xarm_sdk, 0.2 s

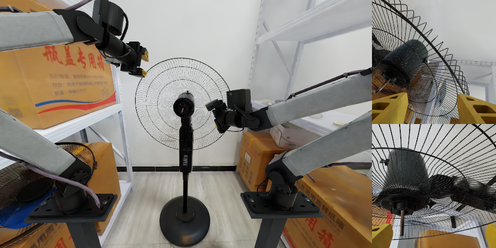R 289 -151 964, 95 26 -19, -4 -49 -87, 82. L 292 147 1170, 89 -36 -28, 24 -17 96, 44. Camera -308 -4 1127, 95 -3 -32, -3 -100 2
right.set_servo_cartesian([289.0, -151.1, 964.0, -102.4, -26.7, -68.9])
right.set_gripper_position(738)
left.set_servo_cartesian([292.2, 147.2, 1170.3, 106.5, -3.7, 66.9])
left.set_gripper_position(401)

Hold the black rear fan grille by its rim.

right.set_servo_cartesian([300.1, -116.9, 960.9, -100.9, -24.7, -67.3])
right.set_gripper_position(737)
left.set_servo_cartesian([292.6, 142.9, 1173.1, 103.7, 1.7, 70.5])
left.set_gripper_position(396)
